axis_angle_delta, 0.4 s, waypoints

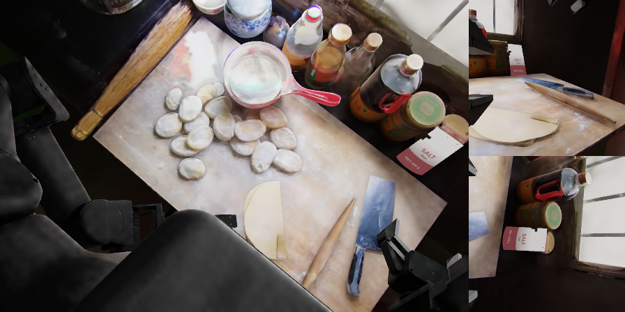R 358 -226 265, 81 13 -57, 16 -99 1, 107. L 154 54 128, 67 -70 -25, -26 9 -96, 45. Camera 154 36 898, 16 13 -98, 64 -77 0

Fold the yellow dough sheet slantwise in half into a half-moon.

left position: -0.2 0.3 2.1; rotation: 0.74 0.67 0.00 5.0; gripper: 5.0
